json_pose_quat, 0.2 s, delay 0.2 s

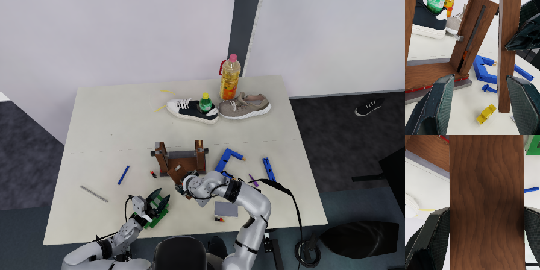R 301 14 190, 42 35 -84, -69 72 -4, 56. L 263 89 159, 75 -66 -2, -61 -71 35, 44. Camera 36 -40 1035, 47 -3 -88, -5 -100 1
{"right": {"position": [0.301, 0.014, 0.190], "rotation": [0.273, -0.361, 0.887, 0.089], "gripper": 0.056}, "left": {"position": [0.263, 0.089, 0.159], "rotation": [0.359, 0.701, -0.127, 0.603], "gripper": 0.044}}

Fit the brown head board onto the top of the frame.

{"right": {"position": [0.303, 0.014, 0.191], "rotation": [0.274, -0.359, 0.888, 0.090], "gripper": 0.015}, "left": {"position": [0.256, 0.063, 0.153], "rotation": [0.404, 0.688, -0.135, 0.588]}}
